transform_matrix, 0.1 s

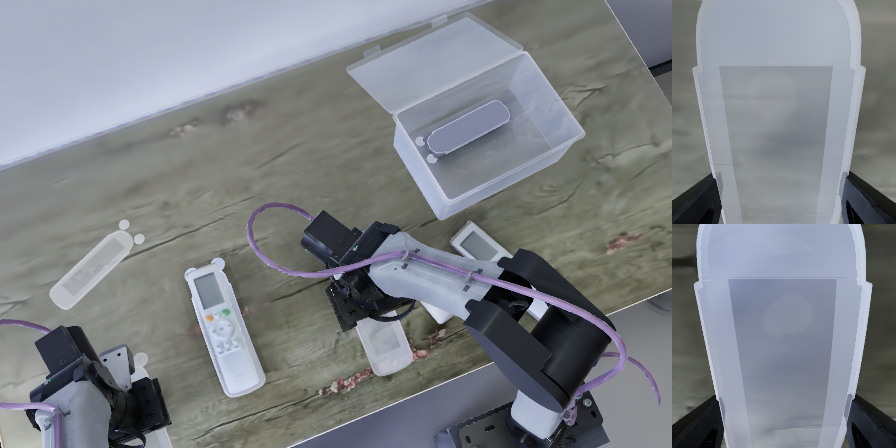R 249 -88 24, -4 -1 -100, 2 -100 1, 62. L 213 287 25, -10 -1 -99, 2 -100 0, 59. Camera 72 38 1047, 29 -12 -95, -37 -93 0
right matrix: 0.999 0.018 -0.040 0.249 0.017 -1.000 -0.011 -0.088 -0.040 0.010 -0.999 0.024; gripper: 0.062
left matrix: 0.995 0.019 -0.100 0.213 0.019 -1.000 -0.006 0.287 -0.100 0.004 -0.995 0.025; gripper: 0.059

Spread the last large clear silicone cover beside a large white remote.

right matrix: 1.000 0.001 -0.014 0.256 0.001 -1.000 -0.010 -0.087 -0.014 0.010 -1.000 0.020; gripper: 0.060
left matrix: 1.000 0.002 -0.004 0.233 0.002 -1.000 0.000 0.290 -0.004 0.000 -1.000 0.021; gripper: 0.055
